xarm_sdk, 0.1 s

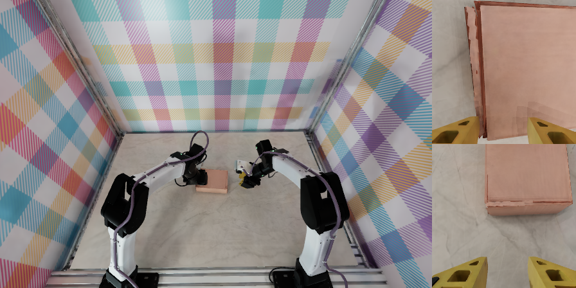R 374 -121 86, 4 60 -80, 100 -10 -2, 29. L 385 74 61, 20 -17 -96, -12 -98 15, 35. Camera -56 -8 860, 64 0 -77, -1 -100 -1
right.set_servo_cartesian([374.3, -121.0, 86.1, -178.6, -37.2, 83.6])
right.set_gripper_position(268)
left.set_servo_cartesian([384.7, 74.2, 61.5, 170.9, -12.3, -4.7])
left.set_gripper_position(318)

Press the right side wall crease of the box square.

right.set_servo_cartesian([374.2, -120.9, 86.2, -178.7, -37.3, 83.7])
right.set_gripper_position(274)
left.set_servo_cartesian([391.4, 71.2, 80.6, 169.3, -13.6, -5.1])
left.set_gripper_position(329)
